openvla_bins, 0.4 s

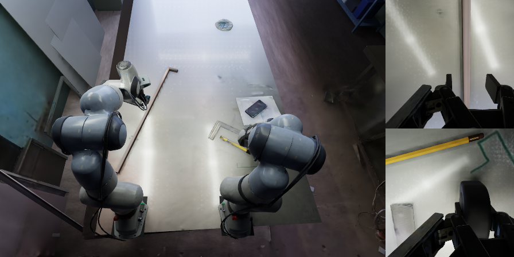R 382 144 1282, -2 50 87, -49 75 -44, 33. L -313 -159 1271, 2 40 91, -94 -31 15, 50. Camera 1216, 2 -50 -87

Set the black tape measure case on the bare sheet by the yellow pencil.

128 128 128 128 128 128 210 128 128 128 128 128 128 144
